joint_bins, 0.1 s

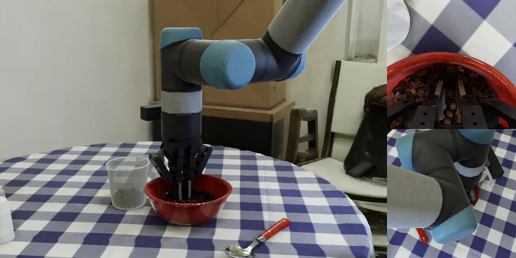R joints -211 -53 101 -138 -90 3, 599 -206 39, 0 0 -100, -56 -83 0, 13. Camera 272 524 351, 37 -90 -23, -92 -38 0

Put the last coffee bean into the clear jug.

128 128 128 128 128 128 35
